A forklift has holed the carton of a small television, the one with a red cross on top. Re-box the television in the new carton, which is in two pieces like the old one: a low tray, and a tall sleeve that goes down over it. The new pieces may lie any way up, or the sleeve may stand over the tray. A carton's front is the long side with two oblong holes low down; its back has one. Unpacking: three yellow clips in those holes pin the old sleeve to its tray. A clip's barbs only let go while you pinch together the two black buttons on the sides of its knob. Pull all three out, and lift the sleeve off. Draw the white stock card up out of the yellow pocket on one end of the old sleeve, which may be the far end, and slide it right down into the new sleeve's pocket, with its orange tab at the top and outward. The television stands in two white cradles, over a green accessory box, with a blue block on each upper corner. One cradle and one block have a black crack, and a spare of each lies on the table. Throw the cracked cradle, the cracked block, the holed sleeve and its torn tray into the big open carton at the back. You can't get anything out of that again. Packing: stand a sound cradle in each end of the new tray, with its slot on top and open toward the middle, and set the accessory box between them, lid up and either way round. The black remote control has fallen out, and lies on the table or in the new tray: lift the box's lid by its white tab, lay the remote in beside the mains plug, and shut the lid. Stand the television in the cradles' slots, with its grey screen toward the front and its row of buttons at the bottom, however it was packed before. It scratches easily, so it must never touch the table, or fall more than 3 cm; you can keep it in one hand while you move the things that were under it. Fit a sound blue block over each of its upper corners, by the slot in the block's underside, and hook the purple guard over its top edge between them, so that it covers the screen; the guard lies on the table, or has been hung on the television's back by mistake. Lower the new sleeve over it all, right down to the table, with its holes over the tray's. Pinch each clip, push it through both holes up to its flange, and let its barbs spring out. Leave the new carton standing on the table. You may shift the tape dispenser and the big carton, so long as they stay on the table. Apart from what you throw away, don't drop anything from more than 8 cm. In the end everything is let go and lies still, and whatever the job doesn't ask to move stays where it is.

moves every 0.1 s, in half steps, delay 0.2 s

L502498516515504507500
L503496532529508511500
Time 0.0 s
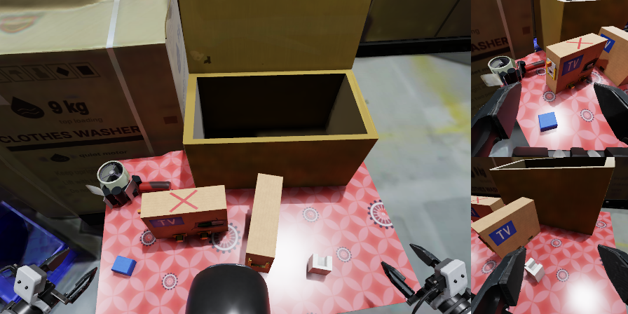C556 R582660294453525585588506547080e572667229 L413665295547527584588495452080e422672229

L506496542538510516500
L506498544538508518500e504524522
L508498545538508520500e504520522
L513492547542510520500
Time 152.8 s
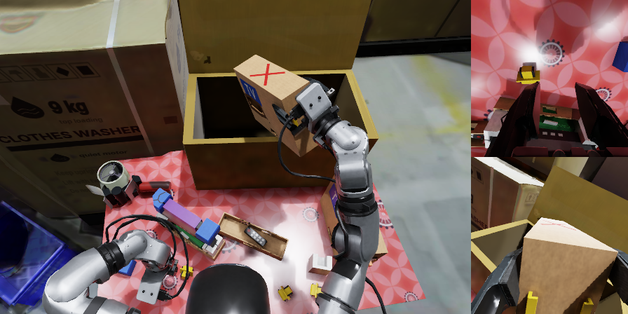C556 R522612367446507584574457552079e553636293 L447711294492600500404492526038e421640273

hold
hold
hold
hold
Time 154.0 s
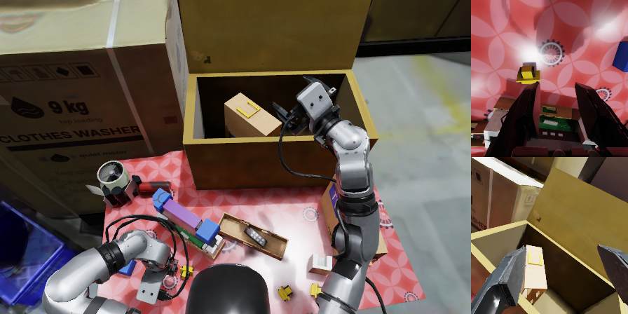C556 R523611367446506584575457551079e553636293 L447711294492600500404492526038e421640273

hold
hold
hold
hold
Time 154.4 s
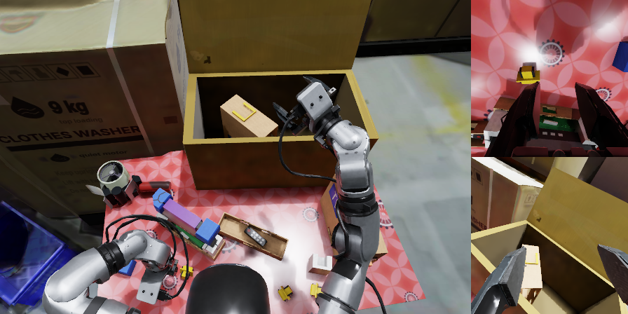C556 R523611367446506584575457551079e553636293 L447711294492600500404492526038e421640273

hold
hold
hold
hold
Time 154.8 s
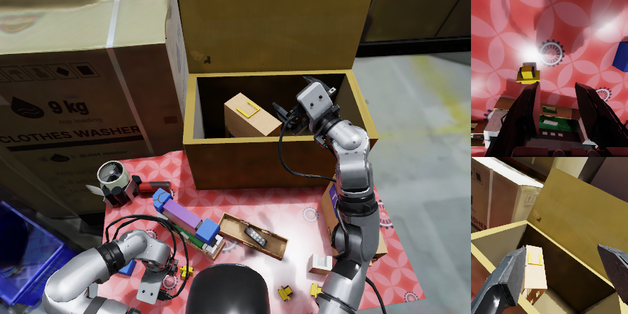C556 R523611367446506584575457551079e553636293 L447711294492600500404492526038e421640273

hold
hold
hold
hold
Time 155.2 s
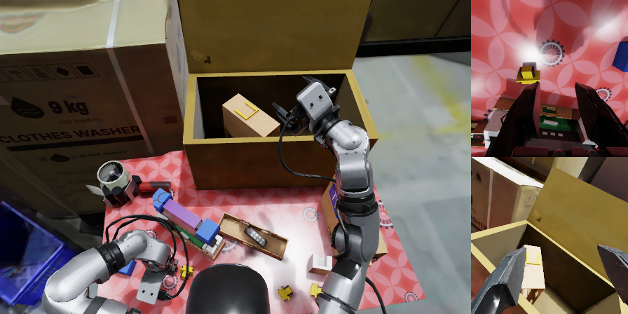C556 R523611367446506584574457551079e553636293 L447711294492600500404492526038e421640273

hold
hold
hold
hold
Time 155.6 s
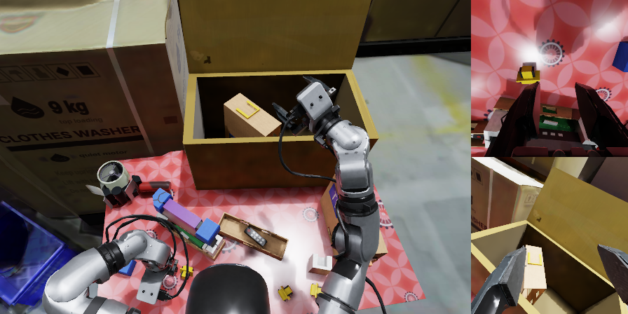C556 R523611367446506584574457551079e553636293 L447711294492600500404492526038e421640273

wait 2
L500480516506486501533
L501462534513472505533
L504450540514460503519
L502448538514458503500
L502446538514458501500
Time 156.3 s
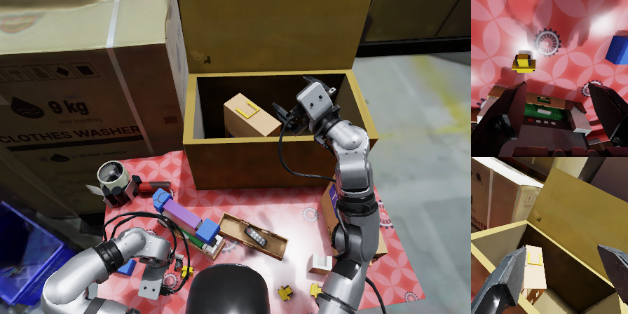C556 R523611367446506584574457551079e553636293 L446707298489599505402488517069e421638272

L500444538516458500500
L500444538516458500500
L500444538518458498500
L498444540518458498500
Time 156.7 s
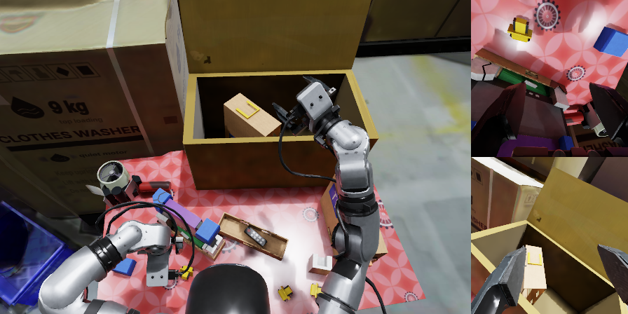C556 R523611367446506584574457551079e553636293 L446697305485598512401486491070e422636272

L498444540518458500500
L500448544518458500500
L502450546518458500500
L503458548520458500500
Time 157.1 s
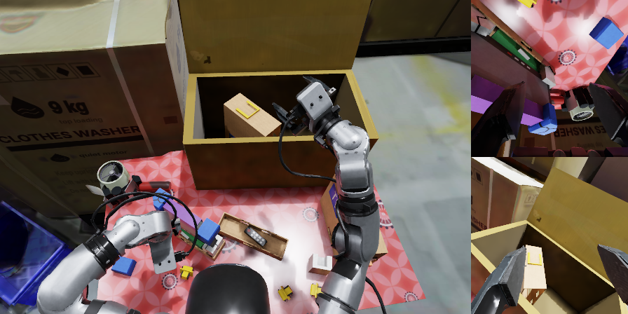C556 R523611367446506584574457551079e553636293 L446688312480596519407487466070e423634272

L505462550520456500500
L505470552520456502500
L503472554520456502500
L501478552520458502500
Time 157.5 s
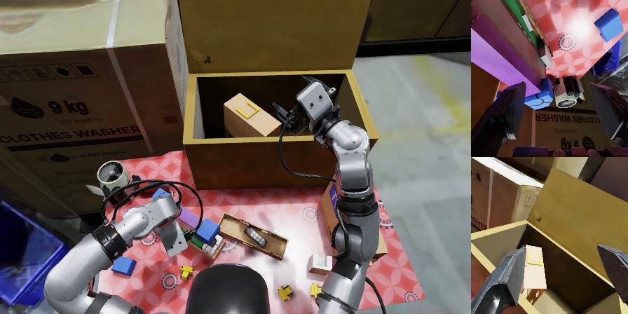C556 R523611367446506584574457551079e553636293 L447682320472593523418490443070e426631276

L498486544516462502500
L497490534512470501500
L493496529510476501500e527482513
L490500525510480501500e525482510
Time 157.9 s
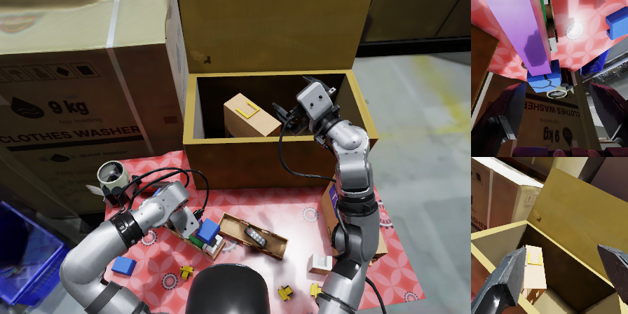C556 R523611367446506584574457551079e553636293 L448680328464590525434494425070e433628282

L492504519508484501500
L492506517506484501500
L496502517506488501500
L496502517506488501500
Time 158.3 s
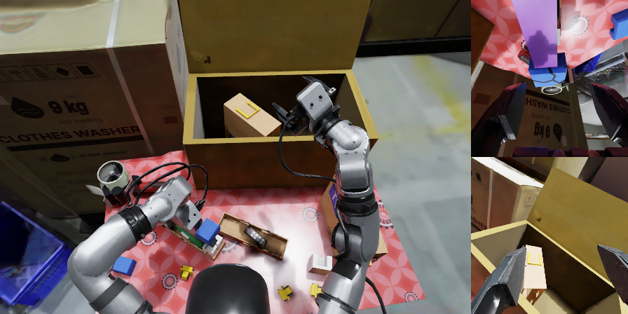C556 R523611367446506584574457551079e553636293 L446680331460588525441496419070e436627284

L494502517506488499500
L495500515504490500500e518488504
L497496510504494500500e514486501
L496496504
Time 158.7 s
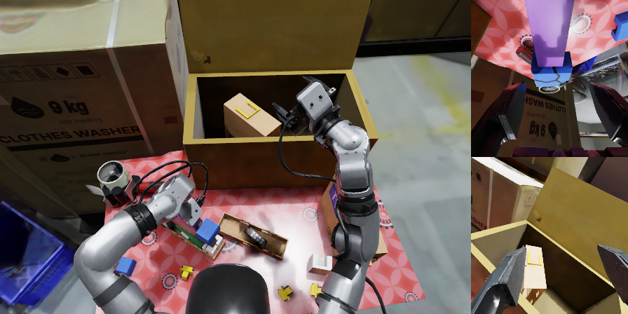C556 R523611367446506584574457551079e553636293 L446682333458587524446497416070e438627286

L496496504
L500494504
L500494504
L500494504
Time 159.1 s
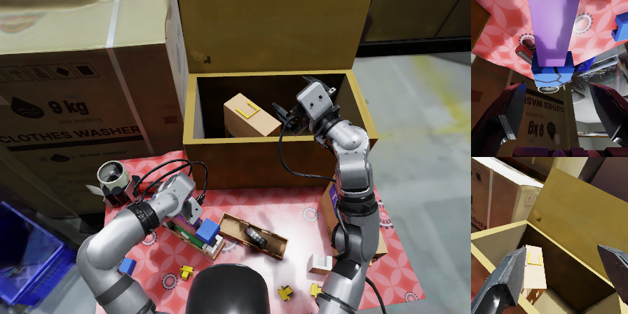C556 R523611367446506584574457551079e553636293 L445682333457587523447497415070e439626286

L501492506
L501492506
L501492506
L501492506
L501492506
L500492504
L500494504
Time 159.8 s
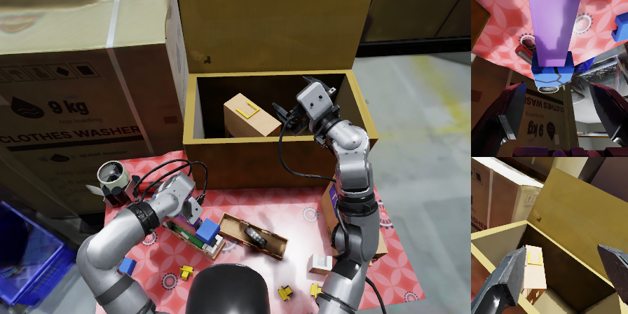C556 R523611367446506584574457551079e553636293 L445682333457587523448497415070e439626286

L500496502
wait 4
L495512509
L491524515502504498500
L491522511
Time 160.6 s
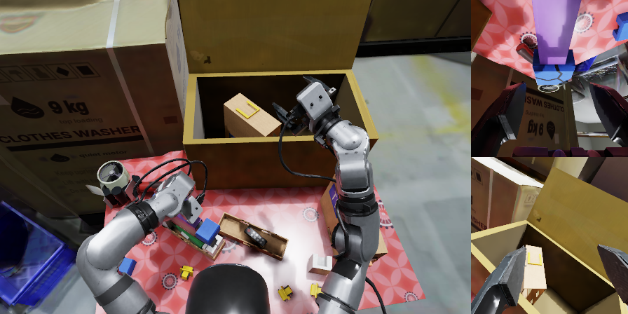C556 R523611367446506584574457551079e553636293 L445681334457587524448498415070e439626286

L489522509
L487522509
L487522507
L489516507
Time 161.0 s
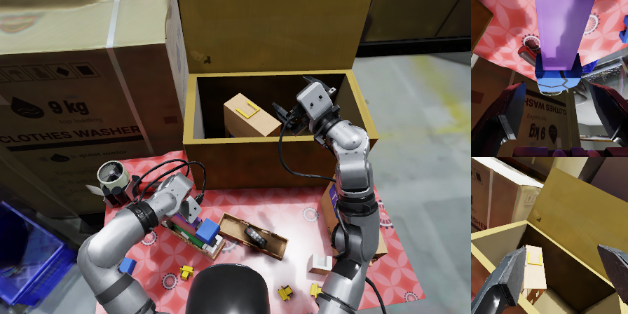C556 R523611367446506584574457551079e553636293 L444685336459588525446499416070e439627287

L490514505
L488516505
L490516505
L490512505
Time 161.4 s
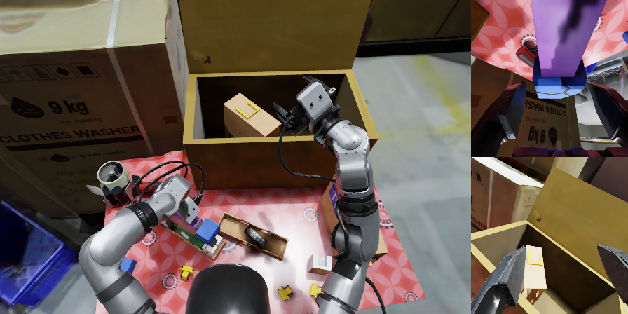C556 R523611367446506584574457551079e553636293 L443688337459588525446499416070e438629288

L490512505
L492512505
L492510503500500502460
L496506502500500502460
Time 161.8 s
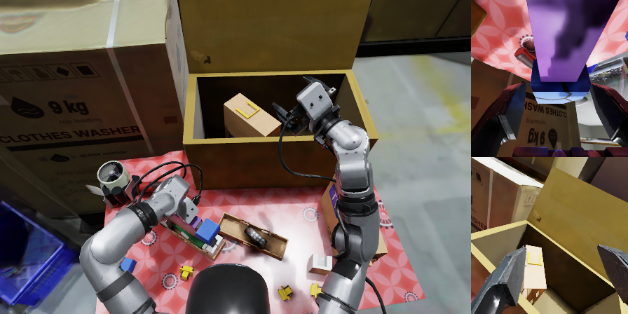C556 R523611367446506584574457551079e553636293 L442690337459588525447499415070e438630288

L496504502500500502460
L496502500500500502460
L498502500500500502460
L498504500498500502460
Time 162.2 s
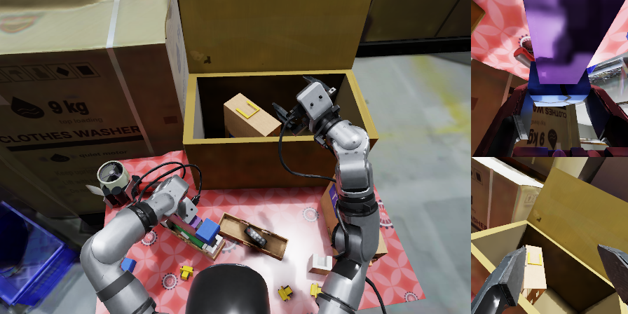C556 R523611367446506584574457551079e553636293 L441691337459588525447500415052e438630288

hold
hold
hold
hold
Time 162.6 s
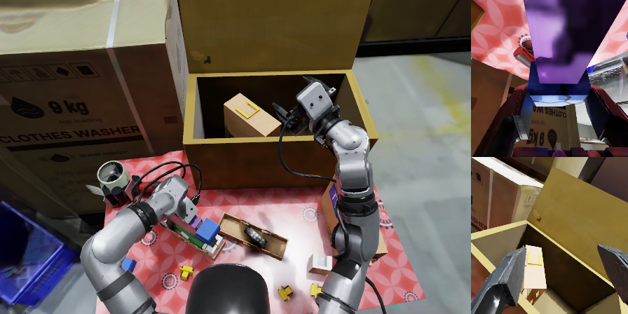C556 R523611367446506584574457551079e553636293 L441691338459588525447499415052e438630288

hold
R501518486493504487477 L500476500
R503536472485506473477 L500448500
R502550464480510462488 L504428504504504500490
R504556463476510460500 L507426507508506499490
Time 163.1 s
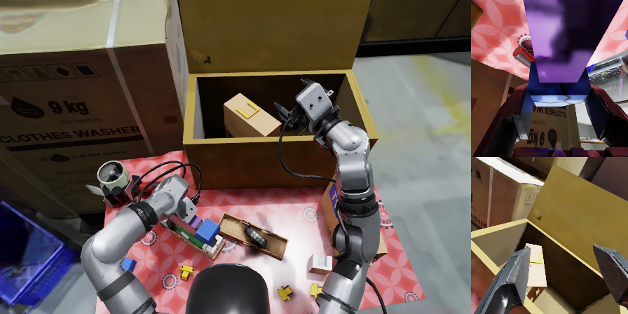C556 R522613364447512584572454552058e554635292 L441687338458587525446498416052e438629288

R506556463474512460500 L513426513512512501490
R513558465474514462500 L518424518514514503490
R515558466472514465500 L521420526520520504490
R519560466472512465500 L521418530523522506490
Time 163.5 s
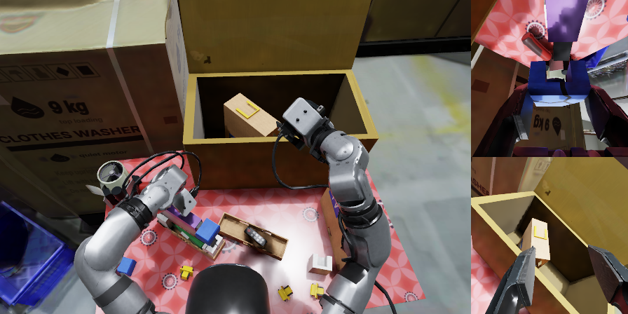C556 R522620358455532583564446555058e557632290 L443676339459586531443502418052e439625285

R518542480480510476500 L518444522517516506490
R520542480478510478500 L518444524519518506490
R522546476476510476500 L523434532523522508490
R518536480480508480500 L519444526520518504490
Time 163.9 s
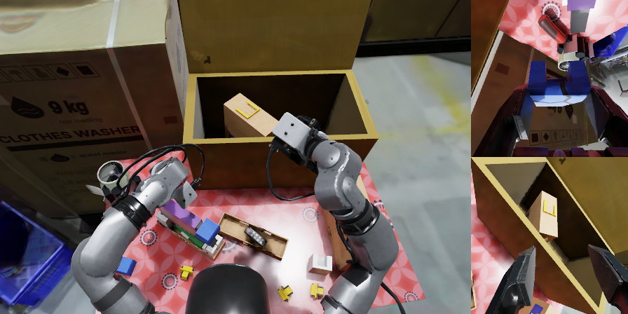C556 R523629352466551579556443560058e557628288 L445665344460581543434507425052e439622283

R524540480476508482500 L525444530523518506490
R528546477470508481500 L532438535525522506490
R524538482476508484500 L525446530523518506490
R528540483475508486500 L532452535522520504490
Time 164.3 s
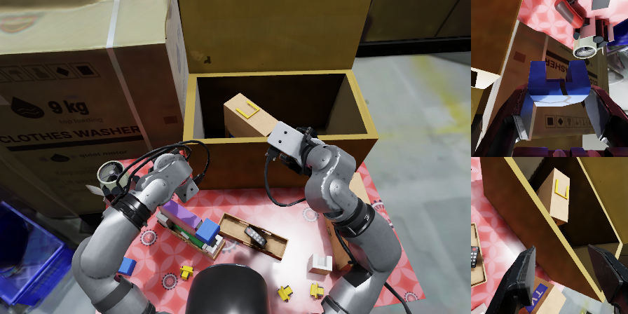C556 R524635347475565571550445568058e556625286 L449657349463573557425513435052e441621283

R532544479469506489500 L540452544525522506490
R528534483475504492500 L534458539522518504490
R531536485473504495500 L534466543520518504490
R530540481469502495500 L541468550523520506490
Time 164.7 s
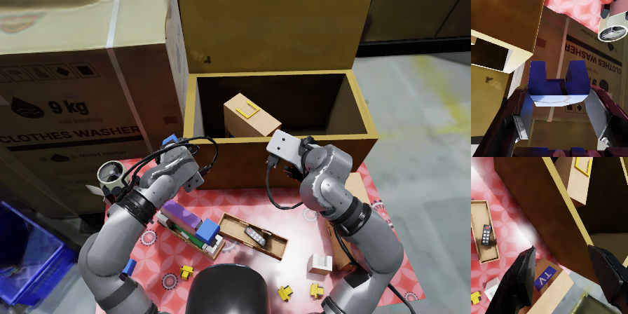C556 R527642343482578559546454576058e555623285 L455649357468564570417517447052e444619284

R529532485473502495500 L539468544523518506490
R528536483472502497500 L539468546524518504490
R530542479470502499500 L543468552526520503490
R526538481474502499500 L539472546522518504490
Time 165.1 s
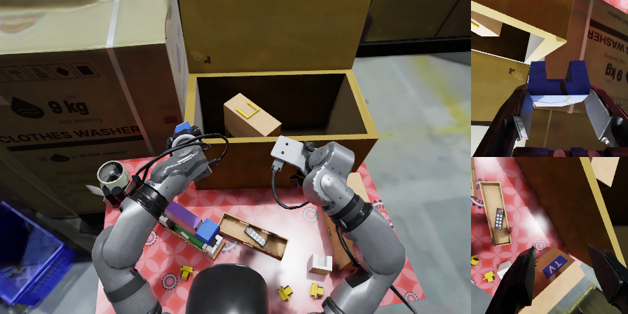C556 R530648339484588544544466583058e556623285 L462645365475554581411519460052e449620287

R528546475470504499500e503496494 L537468547524518504490
R527558469466506499500e502496496 L543468552529520505490
R521550472470504501500 L536472543524516504490
R521556470470506499500 L530468539524514504490
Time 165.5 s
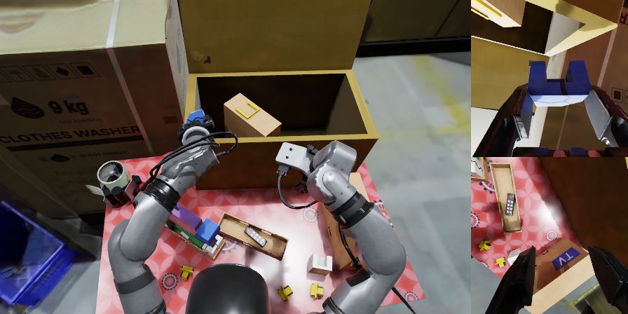C556 R534655335485595529543480588058e556623284 L471643374485543589406521475052e454623290

R520562462470506497500 L528466539526516503490
R518562460470506497500 L530470537527516505490e524528518
R516560458473506495500 L508474523518506502490
R514564454473506493500e504506500 L499474510512500501490
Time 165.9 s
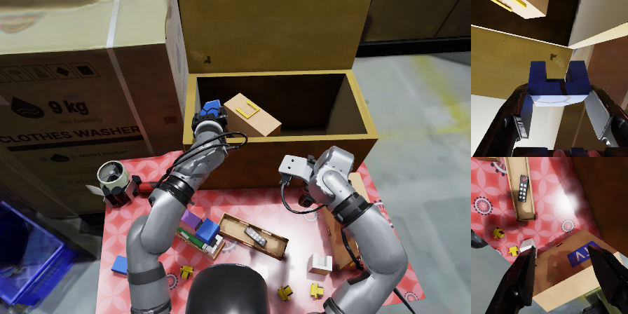C556 R537665329488599512544495589058e557624284 L480641381496531595403520489052e460626294

R515570450473506493500e504506500 L498478502508500499490
R511550465480506496500 L496484500
R511548465483504494500 L496486500
R512558461485502489500 L494488501
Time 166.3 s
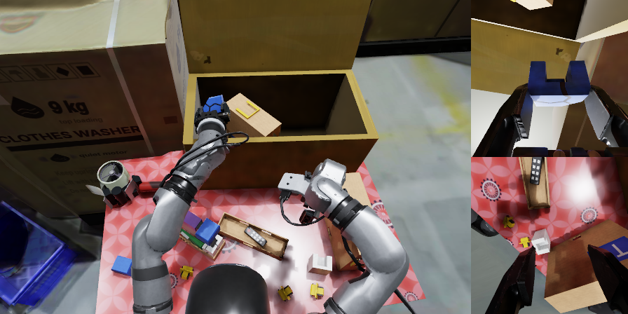C556 R539675321492600496545507589058e558625284 L481639384498526597402519493052e461629295

R513568448481500488500 L492486501
R509546465487502491500 L492486501
R511544467493496491500 L492486501
R514552462495490486500 L492486501
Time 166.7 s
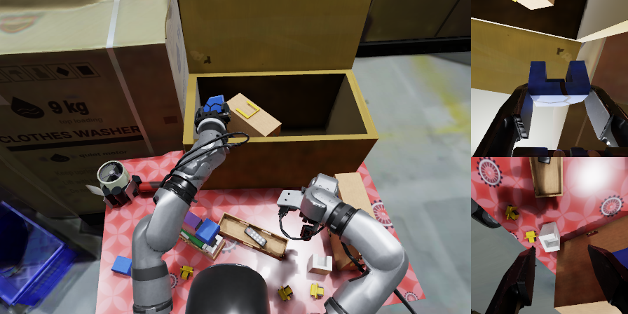C556 R541685314499599486545513588058e559628285 L481639384498526597402520493052e461629295

R514558454493486487500 L492486501
R509540469495490490500 L492486501
R510532477499488490500 L492486501
R514530481503484490500 L494488501
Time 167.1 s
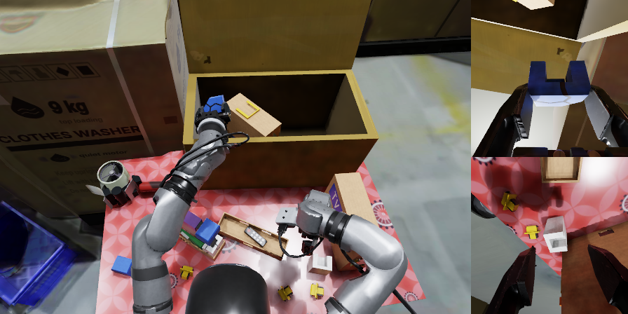C556 R543694307508598483540513591058e561631286 L481639384498526597402520493052e461629295

R514532479503482490500 L496490500
R512526483503486492500 L498490500
R507516489502494496500e500496500 L498492500
R507514493504494496500e500494498 L498492498
